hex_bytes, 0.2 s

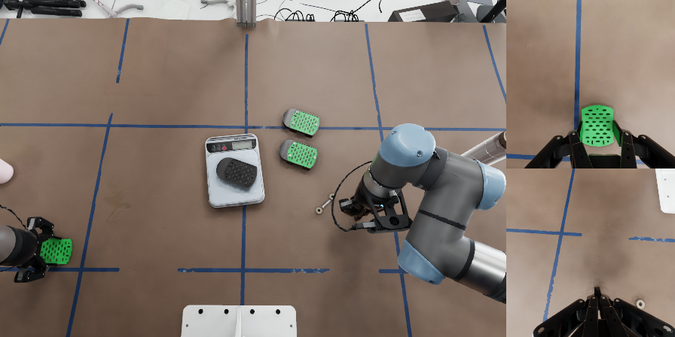R 275 759 142, 3 98 -21, -100 1 -9, 2. L -488 776 54, 0 100 0, -3 0 100, 60. Camera 786, 1 94 33, 100 -1 0

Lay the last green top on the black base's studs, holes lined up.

80D76080A8937F8543FF974D8467267FE7FE6CC671
